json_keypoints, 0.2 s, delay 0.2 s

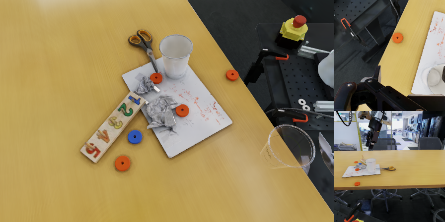R 429 -40 241, -34 25 -91, 66 75 -4, 88. Camera 520 427 544, 3 -45 -89, -100 -4 -1
{"arm": {"points": [469.5, -69.5, 350.2, 393.6, -80.4, 243.4, 464.3, 0.6, 239.1]}}

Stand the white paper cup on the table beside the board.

{"arm": {"points": [542.2, -105.4, 258.1, 470.8, -64.1, 155.7, 572.8, -29.8, 154.9]}}
